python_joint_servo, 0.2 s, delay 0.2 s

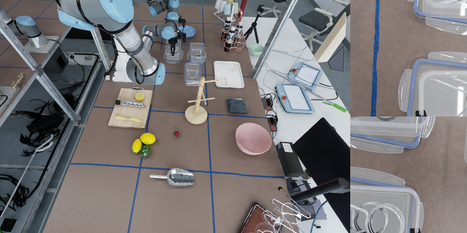R joints 18 -30 79 -93 101 75, 324 126 88, 0 5 -100, 4 -100 -5, 3. L joints -29 -94 -118 -104 -111 -72, 318 317 89, 0 -6 -100, 3 -100 6, 3. Camera 396 -1134 1002, -2 57 -82, 100 5 1
right.servo_j([0.306, -0.520, 1.382, -1.631, 1.771, 1.304])
right.gripper.move(0.003)
left.servo_j([-0.513, -1.646, -2.057, -1.810, -1.932, -1.261])
left.gripper.move(0.003)

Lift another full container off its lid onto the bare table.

right.servo_j([0.315, -0.768, 1.697, -1.700, 1.776, 1.314])
right.gripper.move(0.000)
left.servo_j([-0.418, -1.871, -2.043, -1.621, -1.864, -1.314])
left.gripper.move(0.000)
